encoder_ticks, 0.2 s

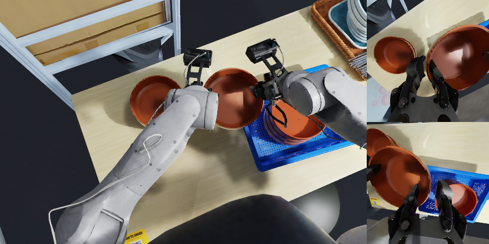R joints -67 -23 69 -118 -20 31 66, 423 -312 226, 46 12 -88, 7 -99 -10, 43. L joints 28 -99 -28 -69 48 33 -71, 465 -164 214, 37 -31 -88, -50 -86 9, 9. Camera 202 1 1062, 24 -10 -97, -37 -93 0
1286,1791,2838,704,1820,2402,2799,43,2367,918,1731,1260,2590,2425,1238,9

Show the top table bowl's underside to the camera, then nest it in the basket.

1286,1785,2828,713,1813,2400,2790,42,2367,918,1731,1260,2590,2425,1238,0
